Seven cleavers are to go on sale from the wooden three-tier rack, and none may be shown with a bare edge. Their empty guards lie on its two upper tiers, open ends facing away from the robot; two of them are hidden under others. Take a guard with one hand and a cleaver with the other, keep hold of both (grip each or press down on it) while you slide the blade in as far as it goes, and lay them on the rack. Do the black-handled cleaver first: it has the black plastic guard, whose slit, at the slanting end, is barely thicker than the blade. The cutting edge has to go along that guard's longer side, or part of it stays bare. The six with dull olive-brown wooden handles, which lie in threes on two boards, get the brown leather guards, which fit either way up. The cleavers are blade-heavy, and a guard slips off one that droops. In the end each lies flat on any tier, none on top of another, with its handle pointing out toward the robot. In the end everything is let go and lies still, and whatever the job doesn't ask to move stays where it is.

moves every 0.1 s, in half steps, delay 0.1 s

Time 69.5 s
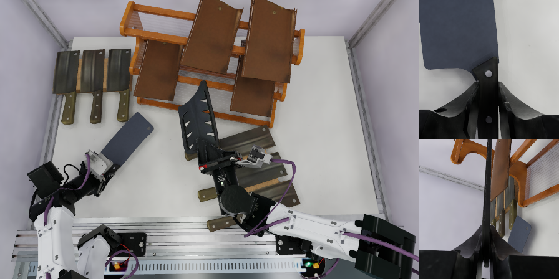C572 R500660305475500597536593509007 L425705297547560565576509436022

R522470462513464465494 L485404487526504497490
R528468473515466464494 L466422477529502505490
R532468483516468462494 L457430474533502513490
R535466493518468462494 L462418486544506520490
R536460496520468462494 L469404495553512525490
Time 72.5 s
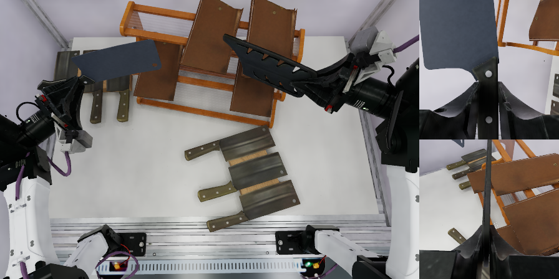C572 R547609323411510544544503590007 L430632336574500567512598486022

R512472495523480492494 L549402523546520516490
R505476491522480494494 L544406518544518514490
R503478492520482494494 L538412514539516512490
R503482492518484496494 L541418512537516510490
R497484488516484496494 L537424504533512509490
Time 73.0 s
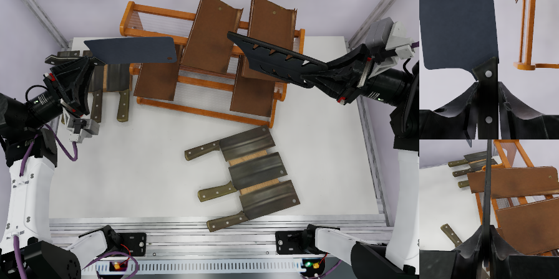C572 R550606325408510538537494593007 L438624342582494557505600503022

R495482486514484497494 L536428502531512509490
R495484488512488499494 L528434499525508506490
R489488487510488499494 L523442494520506504490
R484492483508490499494 L519448492518504502490
R482492484508488499494 L521450490514504503490
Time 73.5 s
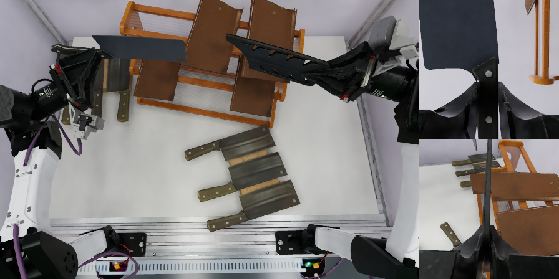C572 R549605324406509533533491594007 L443620343586492551502599511022

R480492484508490499494 L521452490514504501490
R478490482508488499494 L519452492512504501490
R474490482508488501494 L519452490512504501490
R478490484508490501494 L515452492512502501490
R483490486508490501494 L511454493512500501490
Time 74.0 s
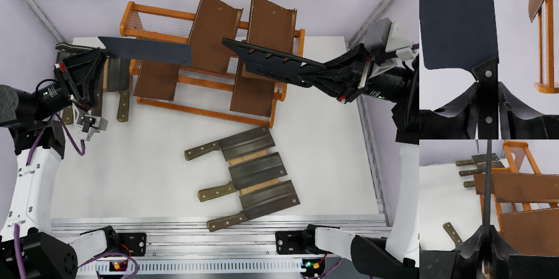C572 R547605323405510531530490595007 L446619342588492548502599513022

R487490487508492501494 L507454493510500501490
R489492489506494501494 L504456496510498501490
R489492489506494499494 L504456496510498501490
R489492489506494499494 L504458496510498499490
R489492489506494499494 L504460496510498499490
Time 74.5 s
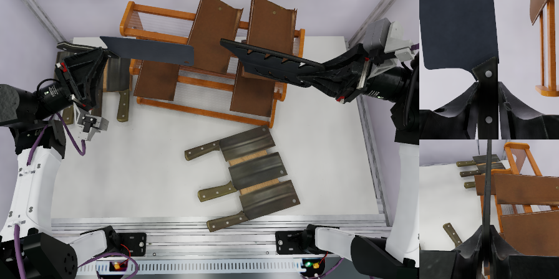C572 R547605323405509530530490595007 L447618342588491547502599514022

R489490489506494501494 L502460496510498499490
R489490491508494501494 L502460496510498499490
R491490491508494501494 L502462496508498499490
R493490493508494501494 L502462496508498499490
R493492491506494501494 L502464496508498499490
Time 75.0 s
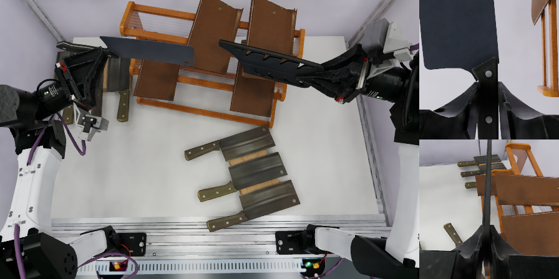C572 R547605323405509530529490595007 L447618341588491547502599515022

R493492491506496499494 L502464496508498499490
R493492493506496499494 L502464496508498499490
R493492493506496499494 L502464496508498499490
R493492493506496499494 L502464496508498499490
R493494493506496499494 L502464496506498499490
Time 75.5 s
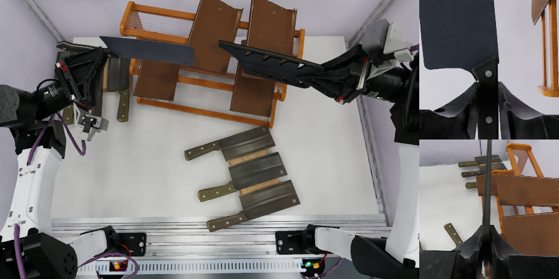C572 R547605322405509529528490595007 L447618341588491547502599515022

R493494495504496502494 L502468498506498499490
R493494495 L500480498
R493494495 L498492500
R493494495 L498494500
R493494493 L498494500
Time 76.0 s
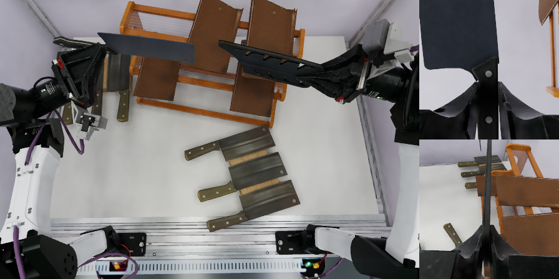C572 R547604323405509529528489595007 L447614341588490546502598518022

R495496492 L498494500
R495498494 L498494500
R495498494 L498494500
R495498494 L498494500
R495498494 L498494500
R495498494 L498494500
R495498494 L498494500
R495498494 L498494500
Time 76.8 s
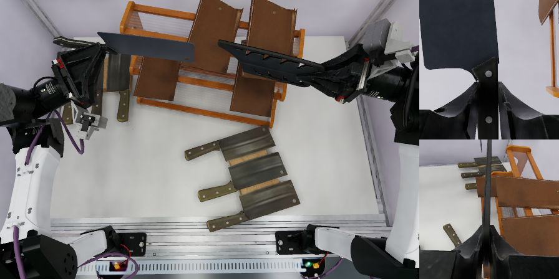C572 R546604322405509529528488595007 L447614341588490547502598517022

R495498494 L500496498
R495500494 L500496498
R497500494 L500496498
R499498494 L500496496
R499496494 L500496496
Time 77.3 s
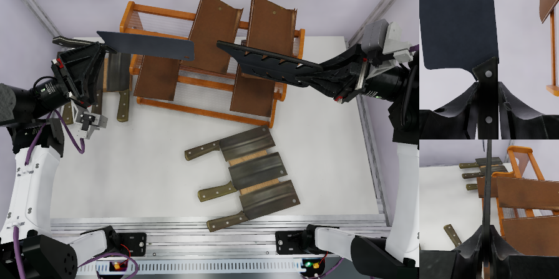C572 R546604323404508528527489596007 L447614342588490547502598517022

R499496494 L500496496
R497490488504500500494 L510496495502502500490
R494488482506498499494 L517496492502504500490
R494488480506498499494 L519496492
R494484478508498499494 L519496492502506502490
R494484477508498499494 L515496492
R493484475508498499494 L515498492502506502490
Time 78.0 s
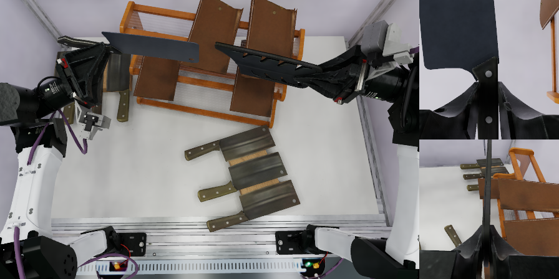C572 R545604321404508527526488596007 L450614341589489545503598517022

R494486478506498499494 L514498495
R496486480506498499494 L514498495
R494488480506498499494 L515498492502504502490
R496490484 L513498493
R496490484 L508498495
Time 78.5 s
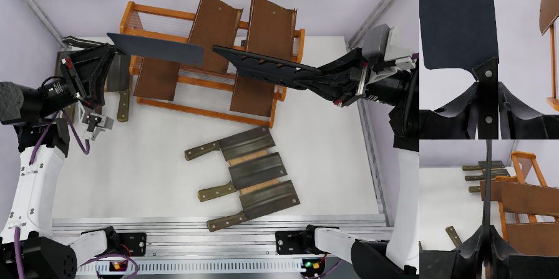C572 R544602319404508525524486596007 L453614340590490543504599516022

R499490486 L502496496
R501492490 L500496498
R501492490 L500496496
R499494490 L500496496
R499494490 L500496496
R501494492 L500496496
R501494492 L500496496
R501494492 L500496498
R501494492
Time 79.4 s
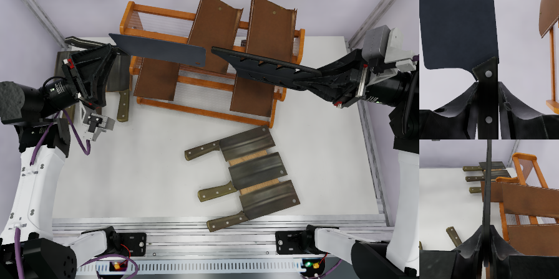C572 R544602319403507525524485596007 L453614340590490542503599517022

R501494492
R501494492
R501496494
hold
hold
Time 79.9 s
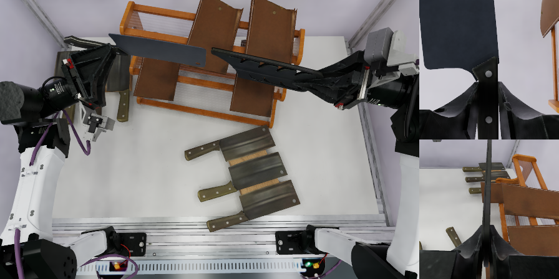C572 R544601317403507525524484596007 L453613340590490542503598518022

R500502504
R500504504
R500502504
R500502504
R500502504
R500502504
R500502504
R500502504
R500502504
R500502504
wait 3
R505502506500504500494 L504502500500502500490
R509502509 L510502497
R505502506 L514502497500504500490
R496502502500500500494 L518502496500506500490
R494502499 L520502494500506500490
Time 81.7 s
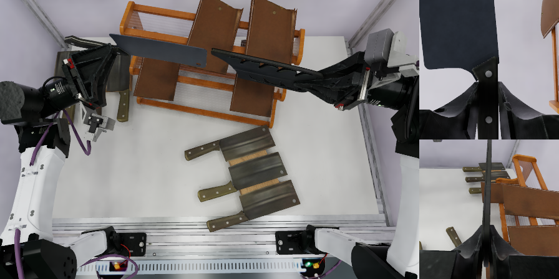C572 R544601317403507525524484596007 L454613340590490541503598518022

R494502501 L518502494500506500490
R494502501 L518502496500506500490
R494502501500498500494 L516502494
R496502500 L514502497
L512502497
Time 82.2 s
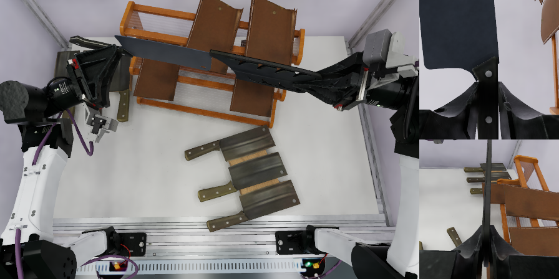C572 R543601317403507524523484596007 L456613339591490540503598518022

R502502504500502500494 L510502497500504500490
R509502507500504500494 L510502497
R509502507 L510502497
R509502507 L510502497
R498502502500500500494 L504502500
R492502499 L496502500500500500490
R492502499500498500494 L496502500
R492502499 L496502500
R492502499
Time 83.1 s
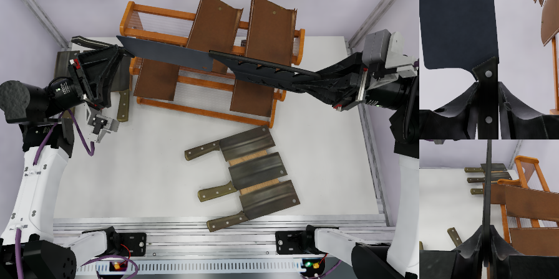C572 R542601316403507524522484596007 L457613339591490539504598518022

R492502499500498500494 L498502500
R498502502500500500494 L506502497
R504500504 L512502497500504500490
R507500505500502500494 L516502494
R507500505 L514502497500504500490
R504500504 L516502494
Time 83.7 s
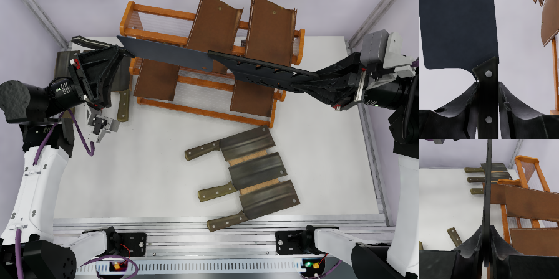C572 R542601316403507524522484596007 L458613339592490538504598518022

R498500500 L514502497500504500490
R494500497500498500494 L510502497
R494500499 L508502497
L508502497
L508502497
L508502497
L506502497
L506502497
L504502498
L504502498
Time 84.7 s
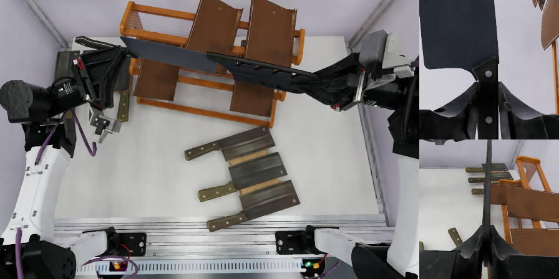C572 R542601316403507523522484596007 L459613338592489537504598518022

L504502498
L504502498
L504502498
L504502498
L504502498
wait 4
R498500502 L504502498
R494498503 L508502495500502498490
R488500503 L513500493
R484500506 L517500490498500496490
R483500510 L519500490497498494490
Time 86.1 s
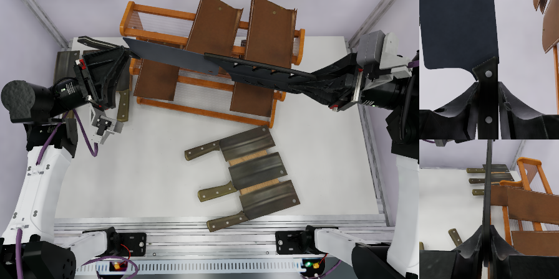C572 R540601316403507522521483596007 L461613338593489536504598519022

R481502510 L523500486495498494490
R479504510 L525502486495498494490
R477506510 L527506485496498496490
R471508513 L531512487
R465510515 L537516486
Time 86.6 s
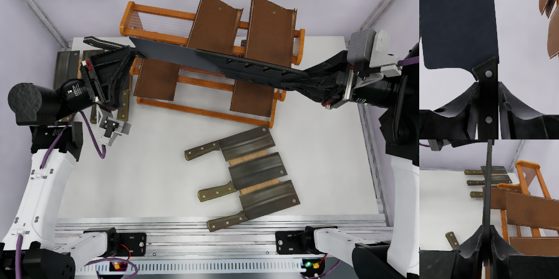C572 R537600317403507523521481596007 L465611336592487537507598519022

R459510516 L543518486
R455512516 L547518485
R453510517 L549516485
R453510515 L547516485
R467508511 L531516489
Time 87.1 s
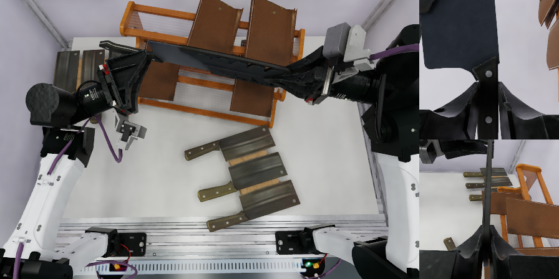C572 R529600319403508523522482596007 L474611334592487537507598518022

R471504509 L527514489
R475502507 L523510490
R476498504 L521510490
R478496504 L519508490
R480494502 L515506490
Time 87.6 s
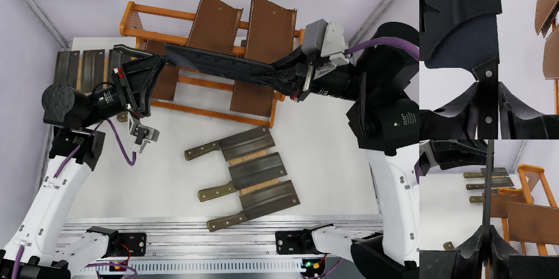C572 R523602321403509523522484596007 L480612333592488537506598517022

R482492502 L511504491
R484492500 L511504489
R482492498 L515504486
R488494497 L511504487
R493494495 L507506485
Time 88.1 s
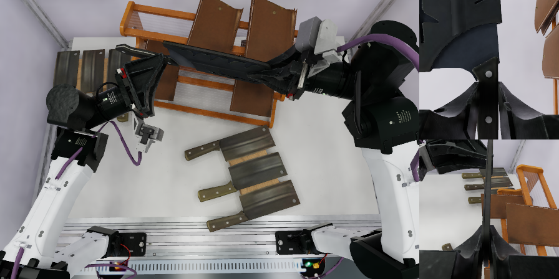C572 R522602322403509525523483596007 L481612334591488540506599516022

R493494495 L506506483502508502490
R493494495 L506506483502508502490
R493494495 L506506483502508502490
R493494495 L506504483504508502490
R493494495 L506504483504508502490
R493494495 L506506483504508502490
R493494495 L506506483504508502490
R493496493 L508506483504508502490
R495496492 L508506483502508502490
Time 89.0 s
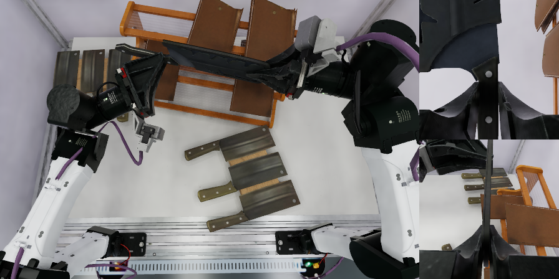C572 R522602323403509525523484596007 L481612334590488541506599516022

R495496492 L508506483502508502490
R495496492 L508506481504508502490
R495496492 L508506483504508502490
R495496492 L508506483504508502490
R495496492500496500540 L508506483504508502490
R495496494500496500540 L508506481504508502490
R497498494502498500540 L508506483502508502490
R509502505500502500514 L505502485502506500490
R513506509500504500510 L501496488
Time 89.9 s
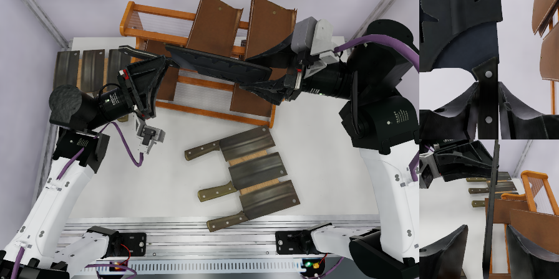C572 R519601321403508521520483597049 L482614333591489539506599515022

R513506509 L501496488
R513508509 L499496490
R513510509 L499496490
R513510509498506498500 L499496490
R513512509498506498500 L499490488506502499490
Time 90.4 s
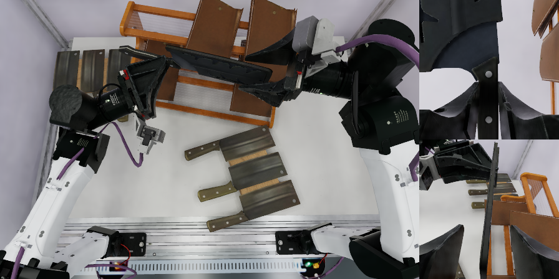C572 R519600321402507521519483597055 L482614333592489538506599515022

R513512509498506498500 L499484488508502497490
R521512508500506498500 L497484490508502497490
R529514505500506496500 L497484492506500497490
R546514501498506496500 L489488495
R562514496498506496500 L482490500
R575514491498506496500 L470490503
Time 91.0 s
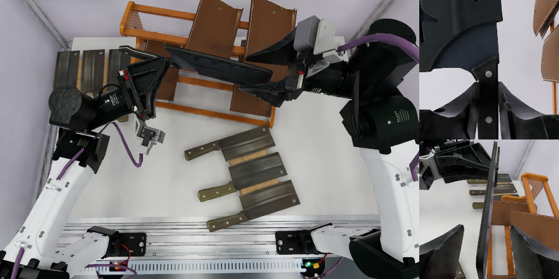C572 R520600321402507521519484597055 L482613333592488538506598516022

R578512480500506496500 L460492506502498498490
R579510486502508496500 L451490513502494496490
R582512498500514496500 L451488515499494494490
R569520511494520501500 L455482514499494492490
R554526521488524503500 L457478514497494490490
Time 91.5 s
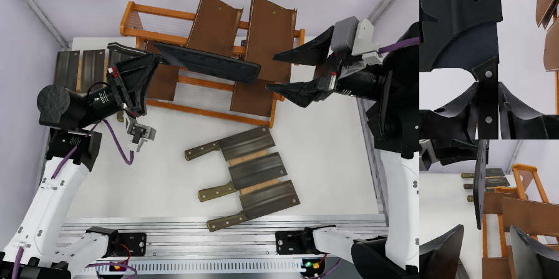C572 R533599321404506526524483595055 L476612334591487540506598517022

R530532521481528508474 L457474516497492488490
R516524525479534514474 L458470518497490486490
R505526530476540520481 L458464520499488486490
R493524531474544525500 L458460522498486484490
R481526534475546531500 L458456524498484484490
